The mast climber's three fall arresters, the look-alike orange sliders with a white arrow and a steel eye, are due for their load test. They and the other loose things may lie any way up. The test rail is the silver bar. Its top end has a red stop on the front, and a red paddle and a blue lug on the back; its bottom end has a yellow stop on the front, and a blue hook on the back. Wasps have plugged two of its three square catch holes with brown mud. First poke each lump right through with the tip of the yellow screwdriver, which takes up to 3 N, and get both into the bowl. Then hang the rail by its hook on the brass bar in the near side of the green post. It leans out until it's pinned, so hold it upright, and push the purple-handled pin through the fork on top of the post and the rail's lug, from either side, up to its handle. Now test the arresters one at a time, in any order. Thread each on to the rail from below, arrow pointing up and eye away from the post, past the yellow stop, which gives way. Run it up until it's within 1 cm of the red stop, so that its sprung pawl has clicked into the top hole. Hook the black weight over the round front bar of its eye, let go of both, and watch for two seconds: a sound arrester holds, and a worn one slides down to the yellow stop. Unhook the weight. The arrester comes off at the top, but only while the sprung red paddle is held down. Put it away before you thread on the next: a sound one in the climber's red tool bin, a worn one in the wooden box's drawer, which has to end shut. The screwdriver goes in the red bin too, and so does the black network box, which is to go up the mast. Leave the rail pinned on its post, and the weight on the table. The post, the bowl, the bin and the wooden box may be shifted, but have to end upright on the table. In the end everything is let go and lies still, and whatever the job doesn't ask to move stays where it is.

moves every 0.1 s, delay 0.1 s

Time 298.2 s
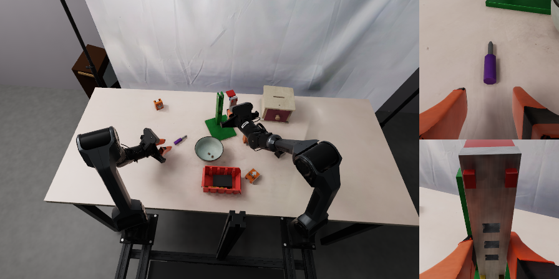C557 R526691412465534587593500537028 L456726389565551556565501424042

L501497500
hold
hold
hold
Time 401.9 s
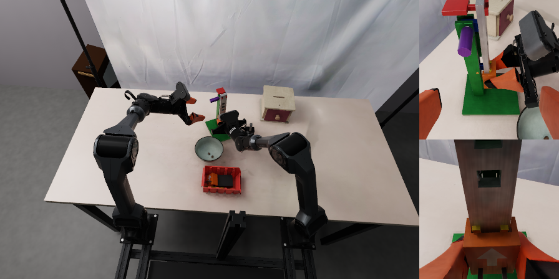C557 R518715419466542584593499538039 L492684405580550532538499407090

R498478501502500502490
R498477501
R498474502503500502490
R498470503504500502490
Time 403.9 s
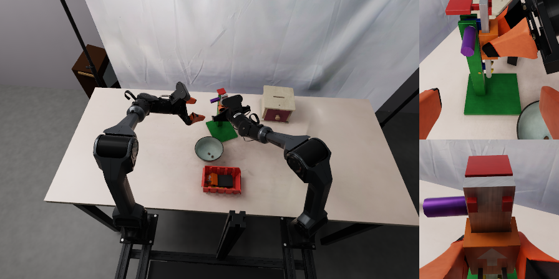C557 R518692418466543584593500537039 L492684405580550532538499407090

R497482503
R497483503503499501490
R497483503503500501490
R497484503503500502490
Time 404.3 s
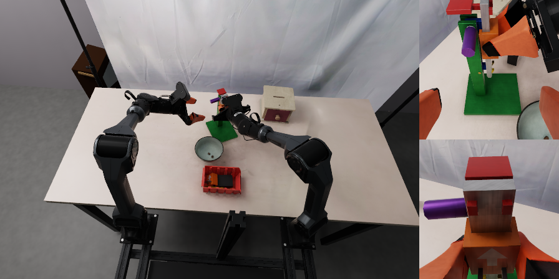C557 R518692418467544583593499538039 L492684405580550532538499407090

R498484504503500502490
R497484503504500502490
R497484503504500502490
R498486503503500502490
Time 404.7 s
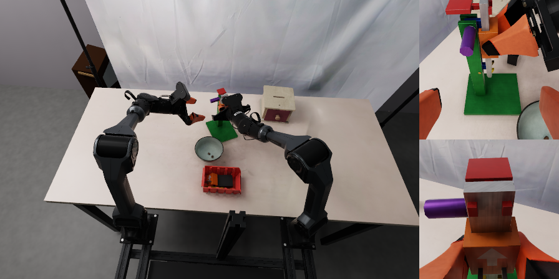C557 R518690418467544584593500537039 L492684405580550532538499407090

R498492502
R499498502
R499499502
R499499502
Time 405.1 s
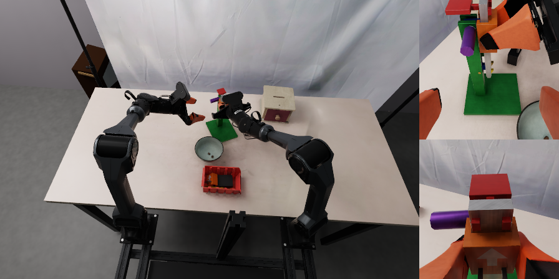C557 R518688419466542584593500538039 L492684405580550532538499407090

R499499502
R499499502
hold
hold
hold
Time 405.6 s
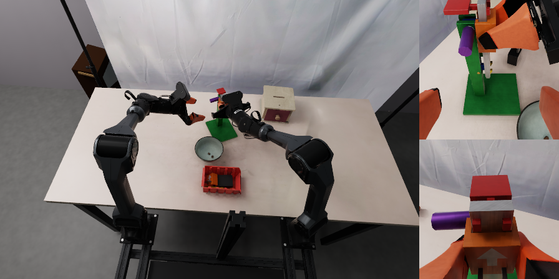C557 R517688419466542584593500538039 L492684405580550532538499407090

hold
R500500500501500499523
R501500500501500500523
R501500500500500500519
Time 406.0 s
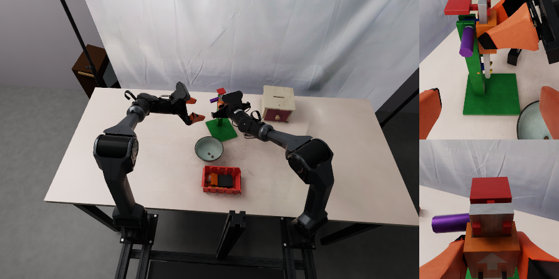C557 R517686420466540585593500537050 L492684405580550532538499407090

R501508496
R501511495497499499500
R501510496497499499500
R501509496497499499500
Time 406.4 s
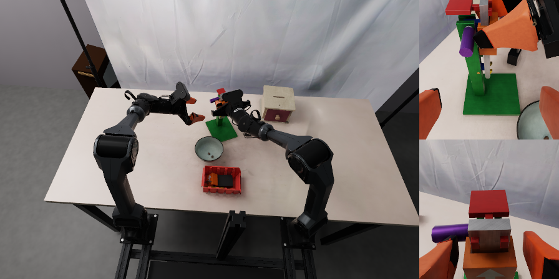C557 R517685420466538586593499537060 L492684405580550532538499407090

R505501484
R511494473
R515490467499500500500
R516490466499501500500
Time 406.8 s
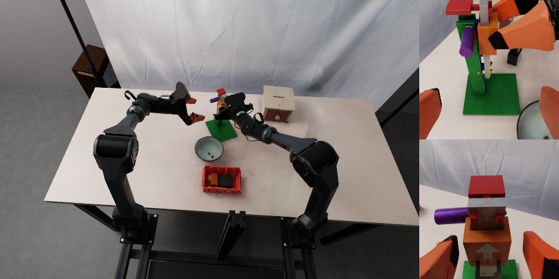C557 R520685414466541585593499537060 L492684405580550532538499407090

R520505473498505500500
R525518479497508500500
R520518488498507500500
R521521492498508500509
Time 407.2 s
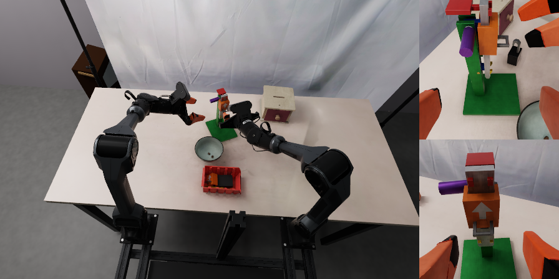C557 R526688405469544584594500534060 L492684405580550532538499407090

R523523492498509501509
R524525491498509501500
R526526490499509500500
R527526489500509500500
